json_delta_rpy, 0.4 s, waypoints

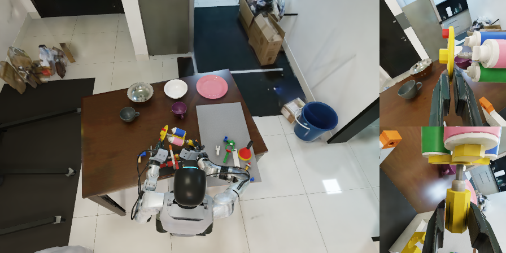R 356 2 159, 85 46 -26, 46 -41 78, 27. L 324 158 221, 98 -15 9, -10 -90 -42, 6. Camera -181 -16 1235, 51 3 -86, 7 -100 0

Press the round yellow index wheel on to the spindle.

{"right": {"position": {"x": 0.0, "y": 0.0, "z": -0.1}, "rotation": {"roll": -0.1, "pitch": 0.1, "yaw": -0.1}, "grip": 0.20}, "left": {"position": {"x": 0.3, "y": -3.8, "z": 0.1}, "rotation": {"roll": 0.1, "pitch": -0.4, "yaw": 0.0}, "grip": 0.00}}
